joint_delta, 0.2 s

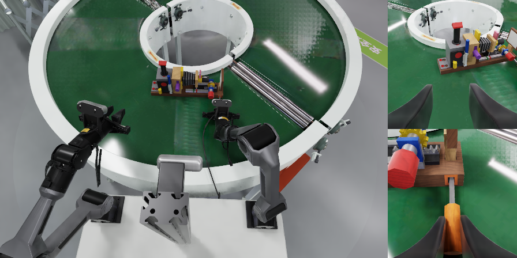R joints 32 119 -51 46 -37 -22, 452 -142 19, 87 -1 -50, -1 -100 0, 16. L joints -15 41 -42 -1 28 1, 253 225 279, 89 -25 -39, -27 -96 1, 37. Camera -145 -39 921, 47 1 -88, 4 -100 1

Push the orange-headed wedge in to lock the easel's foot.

R495501489501509490498 L500500500500500500501
